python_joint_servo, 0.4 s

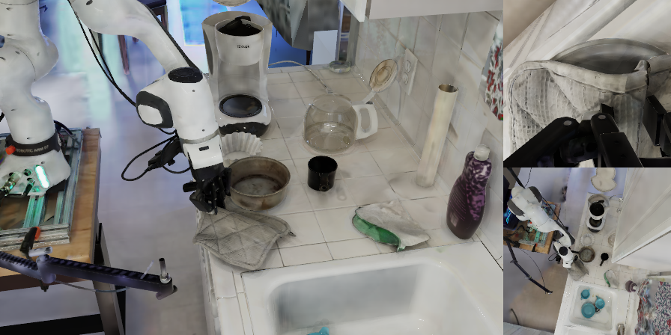R joints -30 14 -9 -132 5 156 -1, 446 -363 43, 14 -11 -98, 65 76 0, 23. Camera 351 -1324 870, 14 80 -59, 98 -18 0
arm.servo_j([-0.515, 0.242, -0.163, -2.299, 0.087, 2.728, -0.019])
arm.gripper.move(0.023)

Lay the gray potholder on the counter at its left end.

arm.servo_j([-0.502, 0.172, -0.176, -2.291, 0.048, 2.642, 0.013])
arm.gripper.move(0.000)
